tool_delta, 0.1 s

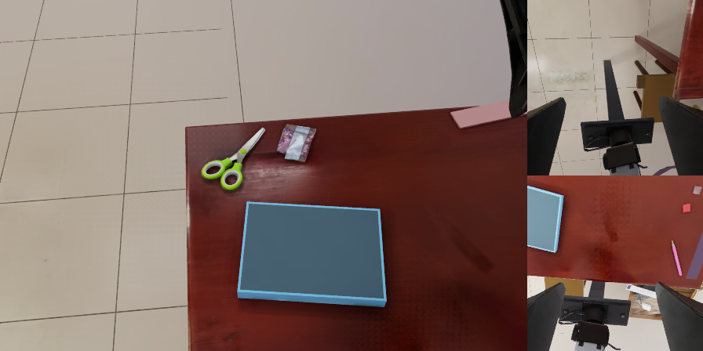R 282 371 385, -7 91 40, 98 -1 20, 87. L -306 379 330, 3 90 42, 99 -8 10, 87. Camera 653, 0 79 61, 100 0 0

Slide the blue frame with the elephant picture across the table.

R480469547508490455500 L470525549464497479500
